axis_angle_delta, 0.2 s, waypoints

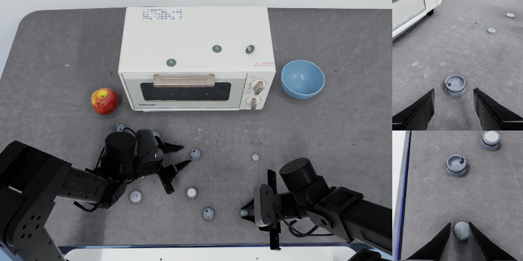R 154 -96 25, 6 66 -75, 100 -9 0, 18. L 299 56 33, 38 -82 -44, -91 -42 1, 41. Camera 5 23 779, 44 0 -90, -2 -100 -1

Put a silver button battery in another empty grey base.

right position: 1.5 1.0 0.9; rotation: 0.07 -0.04 -1.00 2.0; gripper: 1.4
left position: 0.3 -1.1 -1.0; rotation: 0.59 -0.33 -0.73 0.1; gripper: 4.1
